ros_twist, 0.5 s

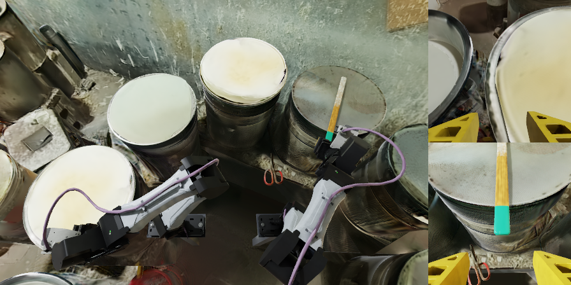R 239 -348 977, 75 -34 -57, -40 -92 1, 51. L -73 466 979, 3 80 -60, 100 -3 0, 38. Camera -122 45 1694, 46 2 -89, 0 -100 -2

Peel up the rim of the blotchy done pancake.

right_twist: {linear: {x: 0.000, y: -0.002, z: -0.002}, angular: {x: 0.01, y: -0.01, z: 0.00}}
right_gripper: {position: 0.050}
left_twist: {linear: {x: -0.022, y: -0.004, z: -0.010}, angular: {x: 0.02, y: -0.03, z: 0.07}}
left_gripper: {position: 0.038}
